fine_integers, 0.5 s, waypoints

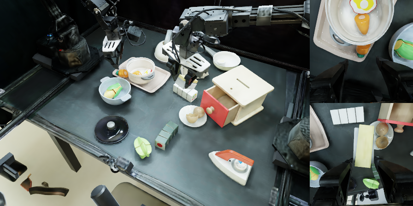R -30 -45 147, 9 0 -100, -32 -95 -3, 39. L 30 254 75, 7 -15 -99, -92 -39 0, 57. Camera -530 -223 631, 58 32 -75, 48 -88 0
-3030,-4462,14726,-30774,5141,-1404,3852,2987,25383,7529,25383,-16896,2095,5724

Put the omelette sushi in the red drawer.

-1687,-10704,20278,-29445,6024,5080,2368,2981,25382,7530,25374,-16899,2118,5700
